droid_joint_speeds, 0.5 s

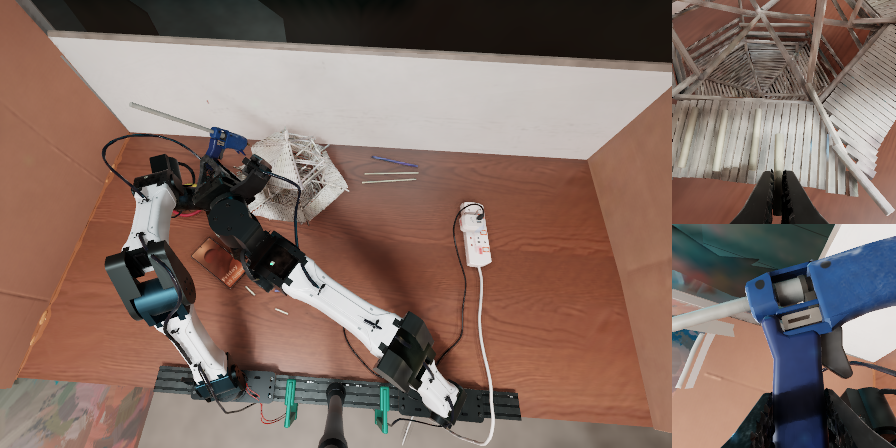R joints 61 125 122 6 27 66, 390 268 412, 84 54 4, 24 -30 -92, 23. L joints 21 124 102 -60 53 80, 461 299 147, 38 -70 -61, -88 -48 0, 3. Camera 66 9 914, 40 3 -92, 7 -100 0

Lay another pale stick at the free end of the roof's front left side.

[0.00, 0.00, 0.00, 0.00, 0.00, 0.00, 1.00, -0.01, 0.02, 0.02, -0.02, 0.01, 0.02, 1.00]
